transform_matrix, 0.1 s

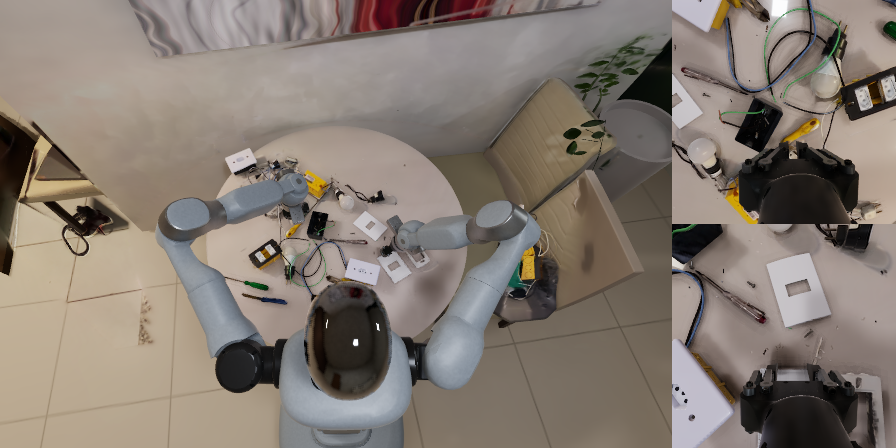R 478 -186 12, 24 15 -96, 51 -86 0, 44. L 558 152 133, 18 0 -98, -26 96 -5, 12. Camera -115 18 1378, 46 0 -89, -1 -100 0
right matrix: 0.824 0.514 0.239 0.478 0.493 -0.858 0.148 -0.186 0.281 -0.004 -0.960 0.012; gripper: 0.044
left matrix: -0.948 -0.264 0.176 0.558 -0.268 0.963 0.002 0.152 -0.170 -0.045 -0.984 0.133; gripper: 0.012

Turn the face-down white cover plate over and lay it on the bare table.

right matrix: 0.836 0.492 0.244 0.472 0.471 -0.871 0.142 -0.191 0.282 -0.004 -0.959 0.016
left matrix: -0.953 -0.254 0.164 0.522 -0.257 0.966 0.000 0.198 -0.159 -0.043 -0.986 0.151; gripper: 0.053
